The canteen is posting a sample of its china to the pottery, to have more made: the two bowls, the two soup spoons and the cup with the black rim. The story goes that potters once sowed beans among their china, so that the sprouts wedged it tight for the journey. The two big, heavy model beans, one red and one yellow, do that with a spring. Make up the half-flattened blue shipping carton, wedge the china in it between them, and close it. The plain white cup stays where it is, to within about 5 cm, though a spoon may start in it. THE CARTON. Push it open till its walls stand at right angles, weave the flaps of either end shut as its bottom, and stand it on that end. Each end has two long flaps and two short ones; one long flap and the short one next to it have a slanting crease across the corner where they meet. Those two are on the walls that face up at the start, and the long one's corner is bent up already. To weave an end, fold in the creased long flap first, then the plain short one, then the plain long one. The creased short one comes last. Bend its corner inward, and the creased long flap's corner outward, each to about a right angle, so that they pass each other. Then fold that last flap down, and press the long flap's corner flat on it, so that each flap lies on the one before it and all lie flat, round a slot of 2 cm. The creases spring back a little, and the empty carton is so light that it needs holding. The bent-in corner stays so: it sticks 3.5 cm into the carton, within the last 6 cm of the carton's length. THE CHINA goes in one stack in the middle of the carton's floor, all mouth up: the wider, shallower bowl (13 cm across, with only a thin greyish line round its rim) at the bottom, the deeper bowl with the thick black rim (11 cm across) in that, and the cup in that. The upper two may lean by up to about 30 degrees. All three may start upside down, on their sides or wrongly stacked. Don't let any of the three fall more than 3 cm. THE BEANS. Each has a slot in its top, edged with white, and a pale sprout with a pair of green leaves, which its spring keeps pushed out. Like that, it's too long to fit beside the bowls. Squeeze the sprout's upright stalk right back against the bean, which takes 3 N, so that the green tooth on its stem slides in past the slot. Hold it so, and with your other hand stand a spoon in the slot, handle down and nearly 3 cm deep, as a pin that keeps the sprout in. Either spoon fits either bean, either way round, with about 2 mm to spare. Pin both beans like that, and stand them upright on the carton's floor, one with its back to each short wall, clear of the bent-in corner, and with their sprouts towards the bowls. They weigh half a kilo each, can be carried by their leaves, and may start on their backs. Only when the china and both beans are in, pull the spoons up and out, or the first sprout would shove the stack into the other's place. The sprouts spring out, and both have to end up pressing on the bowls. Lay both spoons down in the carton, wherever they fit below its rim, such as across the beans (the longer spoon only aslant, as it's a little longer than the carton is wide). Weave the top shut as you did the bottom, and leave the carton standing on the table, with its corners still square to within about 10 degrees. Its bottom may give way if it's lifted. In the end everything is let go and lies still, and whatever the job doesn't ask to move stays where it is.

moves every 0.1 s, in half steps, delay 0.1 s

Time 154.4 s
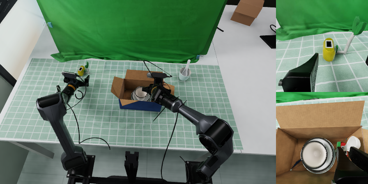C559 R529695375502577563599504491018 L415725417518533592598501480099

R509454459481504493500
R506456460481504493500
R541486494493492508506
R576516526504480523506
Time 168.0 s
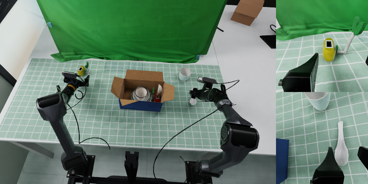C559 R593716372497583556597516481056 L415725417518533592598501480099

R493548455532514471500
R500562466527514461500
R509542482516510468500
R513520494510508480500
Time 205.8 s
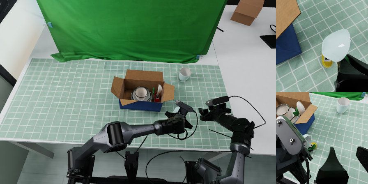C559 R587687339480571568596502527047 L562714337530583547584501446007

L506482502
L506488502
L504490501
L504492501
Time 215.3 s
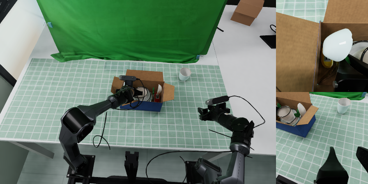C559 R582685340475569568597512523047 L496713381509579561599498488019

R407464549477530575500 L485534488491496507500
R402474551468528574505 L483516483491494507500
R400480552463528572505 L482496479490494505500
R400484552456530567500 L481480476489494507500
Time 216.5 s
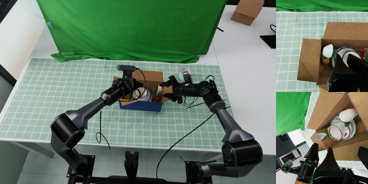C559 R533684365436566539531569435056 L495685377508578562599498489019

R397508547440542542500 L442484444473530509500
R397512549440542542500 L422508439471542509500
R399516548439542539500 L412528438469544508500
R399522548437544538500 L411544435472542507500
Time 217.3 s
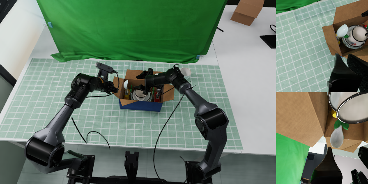C559 R500696381427563527470507405056 L466680364527584547588498452019

R464512510476516513500 L413544436501516485500
R485492501493506506500 L416540439510506485500
R493484502 L421536443516498487500
R493484502 L423532444519486488500
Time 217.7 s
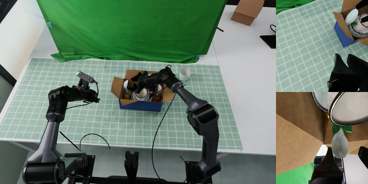C559 R496700382426562526464496407056 L448684355532578554586499450019

R494486500 L423528448522478491500
R494486500 L457524465514484492500
R494486500 L492520480503496491500
R494486500 L515518488496502488500
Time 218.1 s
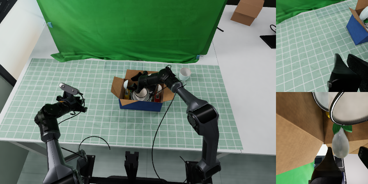C559 R496700382426562526464496407056 L436685350525570567591507459019

R494486500 L520518492494502487500
R494486500 L521520491492502486500
R496488500 L520520492492502486500
R498492499 L520518492492502486500
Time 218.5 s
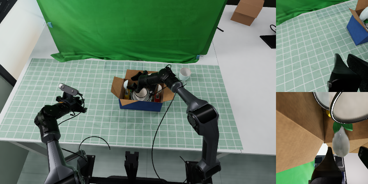C559 R496699383426562526463496407056 L436685350525570567591507460019

R498494499 L520518492492502486500
R501494498 L520518492492502486500
R501494498 L520518492492504486500
R499494497 L520518492492504486500
R499494497 L517518494493504489500
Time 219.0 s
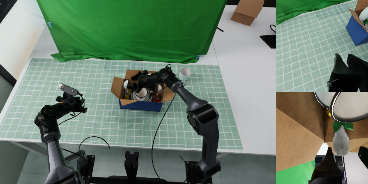C559 R496699383426562527463496407056 L436685350525569567591505460019

R501496498 L516518491493502491500
R501496498 L516518491493502491500
R499494497 L514516492493502491500
R499496497 L513514494493502491500
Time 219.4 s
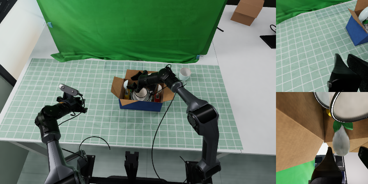C559 R496699383426562527463496407056 L437686350526570567591505460019

R501496498 L513514494493502491500
R501496498 L514514492493502491500
R501496498 L513514494495502492500
R499496497 L513514494493502491500
R499496497 L514514492493502491500
R501496498 L514514492493502491500
R501496498 L513514494493504491500
R501496498 L514514492493504491500
R495502502499498502500 L515514493495504492500
R492510505496496505500 L515514493493504491500
R485516505496496505500 L515514493493502491500
R480522503 L515514493493502491500
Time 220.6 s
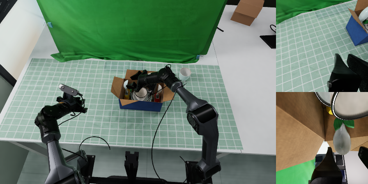C559 R494699384424560526463494407056 L437686350526570567591505460019

R480524503 L515514493493504491500
R478522502 L513514494493502491500
R476522502 L513514494495502492500
R475522504 L514514492493504491500
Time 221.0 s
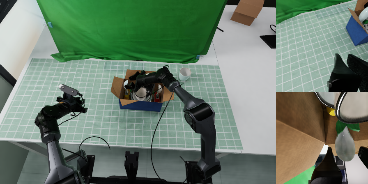C559 R492702385424560525464493407056 L437686350526570567591505460019

R483516505 L514514492493504491500
R490510503 L515514493493504491500
R496506500 L515514493493504491500
R497506501 L515514493493504491500
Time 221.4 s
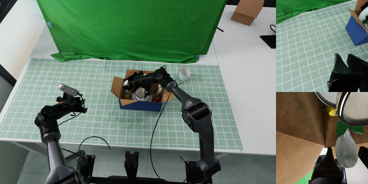C559 R490703385424560525465493407056 L436686350526570567591505460019

R497506501 L515514493493504491500
R497506501 L515514493493504491500
R497506501 L515514493493504491500
R498506499 L513512494494502493500
R498506499 L510510497496502494500
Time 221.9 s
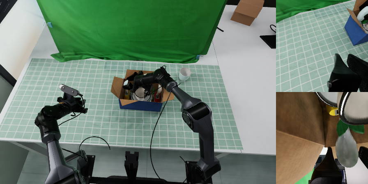C559 R490703385424560525465494407056 L438686349528570566591503459019

R498506499 L505506498
R498506499 L503504499
R498506499 L503504499
R498506499 L503504499
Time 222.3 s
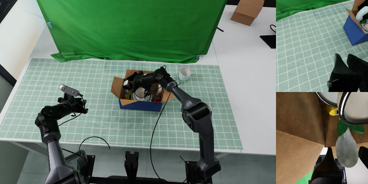C559 R490703385424560525465494407056 L438686349529570566591502459019

R498506499 L503504499
R498506499 L503504499
L503504499
L503504499
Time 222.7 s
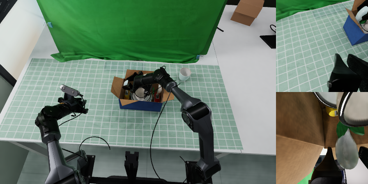C559 R489704385424560524465493407056 L438686349529570566591502459019

L503504499
hold
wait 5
R500500500502500501494
R500500500502500501494
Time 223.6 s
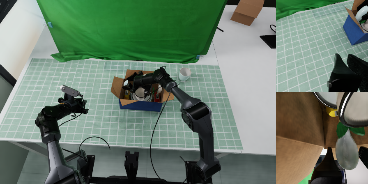C559 R489704385424560525465493407054 L438687349529570565591501459019

R500500500500500500488
R501502498501500498488
R501502498501500498488
R501502498501500498488
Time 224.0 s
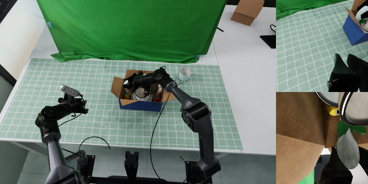C559 R489703385424560525464493407039 L438687349529570565591501459019

R503502497501498498488
R503502497501498498494
R503502497501498498494
R503502497498500499494
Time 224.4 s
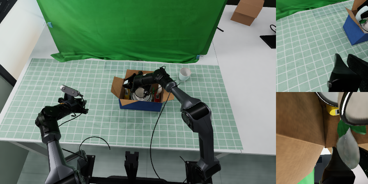C559 R489703385424560525464494407038 L438687349529570565591501459019

R503502497498500499504
hold
R503502497
R501502496
R501502496
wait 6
R501490498
R501478498
R501468498
R499456497
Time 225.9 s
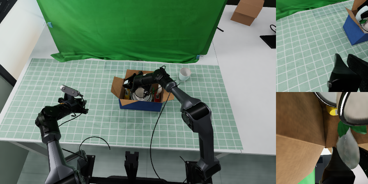C559 R489703385425561525463493407038 L438687349529570565591501459019

R497446497
R497438497
R496438499505496504500
R498444499
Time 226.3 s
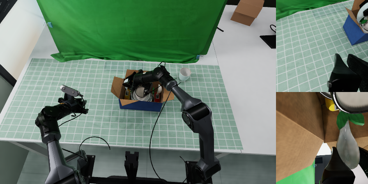C559 R489698385425561525464493407038 L438687349529570565591501459019

R498446499
R499448502
R499458502
R500468504
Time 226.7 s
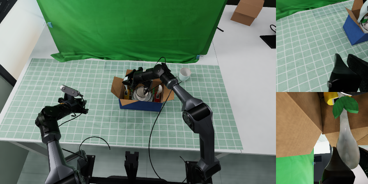C559 R489693385424561524465493407038 L438687349529570565591501459019

R499476504
R499478504
R500480504
R499480504
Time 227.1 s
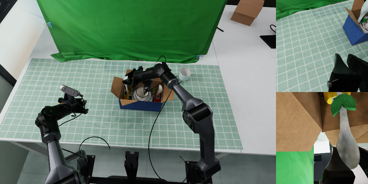C559 R489693385425561524464493407038 L438687349529570565591501459019

R499480504
R499480504
R499480504
R499480504
R501484503
R501488503
R501494503
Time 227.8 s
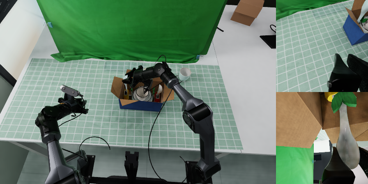C559 R489691385424560525465494407038 L438687349529570565591501459019

R501496503
R501496503
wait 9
R500470494519490494500
R500440487538478490500
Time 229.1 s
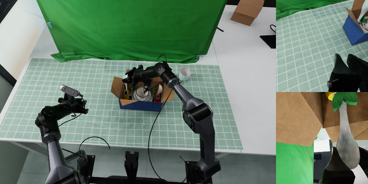C559 R489690385424560525465495406038 L438687349529570565591501459020

R501426481550468485500
R500426477556462480500
R499440474555462478500
R498454471556460476500
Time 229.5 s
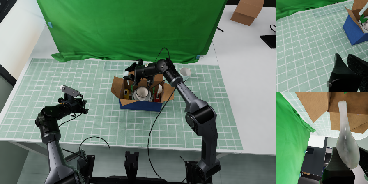C559 R490677383424559528484525404038 L438687349529570565591501459020

R498464471555460473500
R497468473553460471500
R497476473552458470500
R498482471552458470500
